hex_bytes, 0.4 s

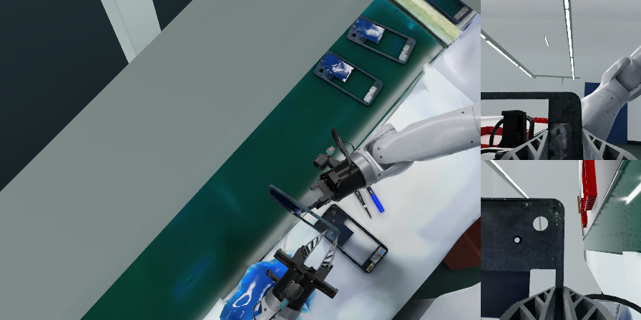R 116 1221 213, -83 -6 -55, 1 99 -13, 5. L 177 1177 152, 51 -38 77, 81 -8 -58, 22. Camera 1390, 0 97 25, 100 0 0

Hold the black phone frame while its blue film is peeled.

7FF8028007FB7F97F8FFF8028037FA7FB7F87FA59E
